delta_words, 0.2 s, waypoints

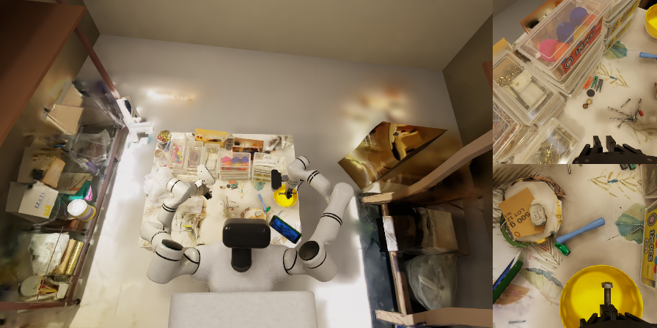R 237 1298 500, 0 100 1, 0 -1 100, 7. L -155 1237 485, 24 91 32, 58 13 -80, 14. Camera 1365, 2 89 46, 100 -2 0

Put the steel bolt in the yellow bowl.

R right 1 down 21 near 1 tipaway 0 close 7 L right 25 down 24 near 7 tipnear 2 cw 4 tipleft 3 close 1
